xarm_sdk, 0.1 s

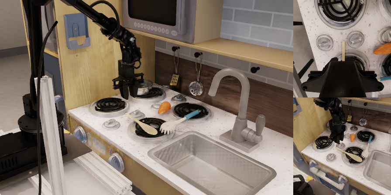R 272 27 94, 0 1 -100, 99 -14 0, 19. Camera -230 -621 440, 61 69 -40, 75 -66 0
arm.set_servo_cartesian([272.5, 26.5, 94.4, 179.9, -0.6, 82.2])
arm.set_gripper_position(294)

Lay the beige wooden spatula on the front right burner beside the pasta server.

finish()
